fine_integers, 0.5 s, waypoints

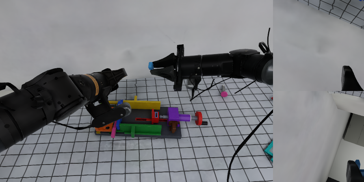R 421 -9 254, 27 93 -25, -93 19 -31, 18. L 362 127 258, 77 -14 -62, -15 91 -40, 29. Camera 24 39 577, 69 2 -72, -1 -100 -4
42072,-934,25439,-13561,12968,6699,1814,36227,12708,25761,-3858,22312,-3835,2892

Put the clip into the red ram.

42053,-853,25425,-13551,12964,6722,0,35799,5154,29896,512,20716,-4211,2850
